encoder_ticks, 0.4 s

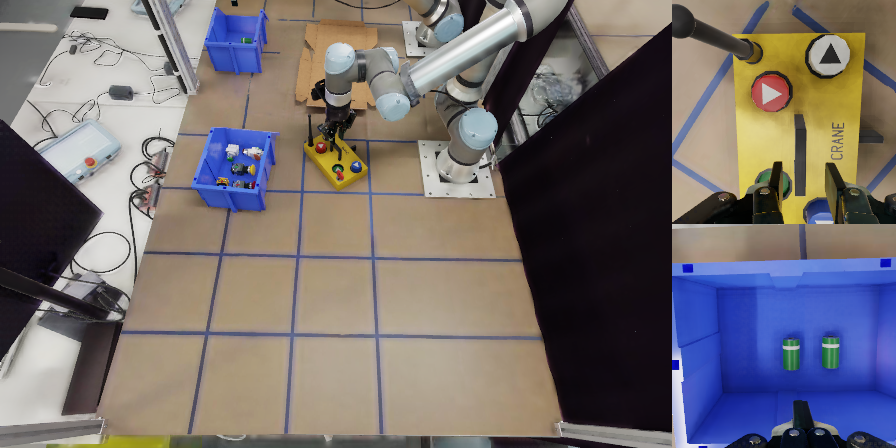R joints 91 -35 23 -79 -90 3, 835 -228 226, -1 1 -100, -3 -100 -1, 0. L joints -76 -88 -123 -59 91 68, 438 348 129, 0 1 -100, -81 -58 0, 32. Camera 465 1133 1020, -3 -46 -89, -100 -1 3
3083,1654,2308,1150,1026,2080,0,1185,1050,645,1378,3078,2825,32

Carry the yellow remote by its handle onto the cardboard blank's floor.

3083,1654,2308,1150,1026,2080,0,1188,1041,643,1386,3074,2820,32
